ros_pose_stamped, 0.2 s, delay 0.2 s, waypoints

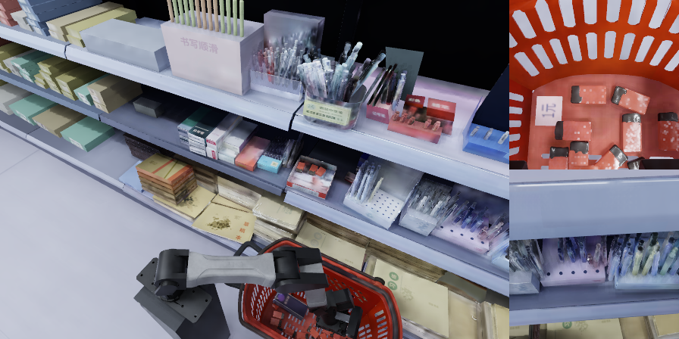R 341 -313 811, 76 -3 -65, -2 -100 2, 73. L 255 -77 176, 5 -49 -87, -100 -8 -1, 19. Camera -102 -9 1287, 57 37 -73, 53 -85 -1
right_pose: {position: {x: 0.3409, y: -0.3129, z: 0.8112}, orientation: {x: 0.907, y: -0.006, z: 0.420, w: 0.012}}
right_gripper: {position: 0.0733}
left_pose: {position: {x: 0.2555, y: -0.0769, z: 0.1758}, orientation: {x: 0.710, y: -0.656, z: 0.193, w: 0.169}}
left_gripper: {position: 0.0187}

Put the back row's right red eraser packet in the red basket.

right_pose: {position: {x: 0.3407, y: -0.3130, z: 0.8109}, orientation: {x: 0.907, y: -0.007, z: 0.420, w: 0.012}}
left_pose: {position: {x: 0.2468, y: -0.0706, z: 0.1558}, orientation: {x: 0.711, y: -0.661, z: 0.178, w: 0.161}}
left_gripper: {position: 0.0065}
